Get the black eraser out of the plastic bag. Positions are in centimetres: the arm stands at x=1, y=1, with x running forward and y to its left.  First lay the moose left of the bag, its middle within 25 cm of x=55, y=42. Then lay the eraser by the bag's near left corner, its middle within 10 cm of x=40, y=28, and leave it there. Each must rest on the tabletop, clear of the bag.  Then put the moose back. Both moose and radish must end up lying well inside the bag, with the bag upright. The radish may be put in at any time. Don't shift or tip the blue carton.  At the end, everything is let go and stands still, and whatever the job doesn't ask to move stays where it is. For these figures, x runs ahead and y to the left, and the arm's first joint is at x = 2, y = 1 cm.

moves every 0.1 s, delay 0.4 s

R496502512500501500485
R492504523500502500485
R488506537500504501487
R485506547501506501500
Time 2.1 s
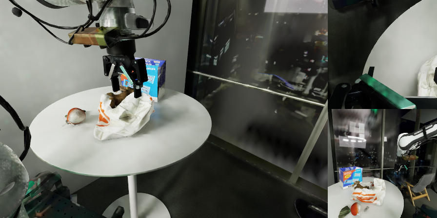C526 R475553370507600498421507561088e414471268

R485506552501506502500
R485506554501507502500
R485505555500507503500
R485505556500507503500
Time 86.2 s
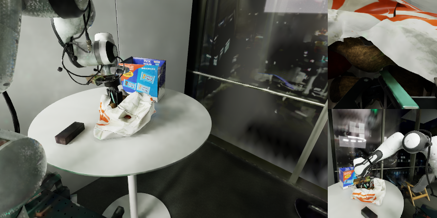C526 R445605452513598489440517578049e434489352

hold
hold
hold
hold
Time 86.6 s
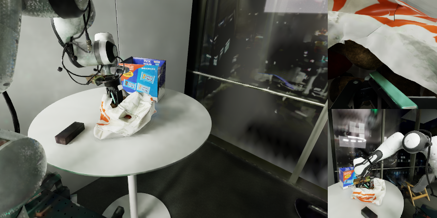C526 R445605452513598489440517578069e434489352

hold
hold
hold
R500488501
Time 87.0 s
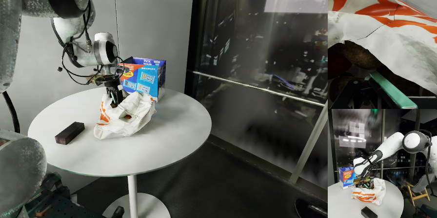C526 R445605452513598489440517578069e434489352

R500476503
R499457505
R498443506
R497433507501500501500
R497430507502500502500
R498427508504500504500
R500426510506500507500
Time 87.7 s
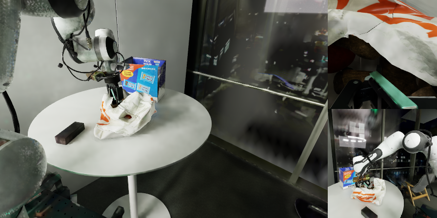C526 R445599453513598488441517579069e434488351

R502428510507500508500
R503431510507500508500
R503444508506501507500
R502457507505501505500
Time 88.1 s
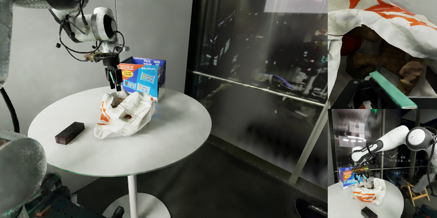C526 R444579457510599491440513579069e434484347

R501475504503500503500
R500489501
R500497499
hold
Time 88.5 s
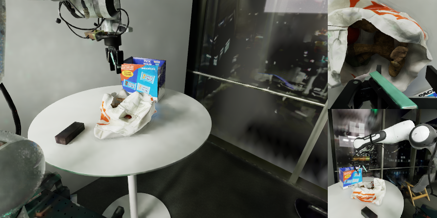C526 R445558460502600498440503580069e435482343

hold
hold
hold
hold
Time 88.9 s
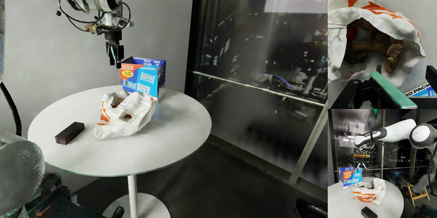C526 R445554461500600500439500580069e435481343

hold
hold
hold
hold
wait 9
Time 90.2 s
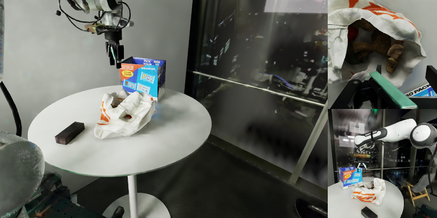C526 R445554461500600500439500580069e435481342

done
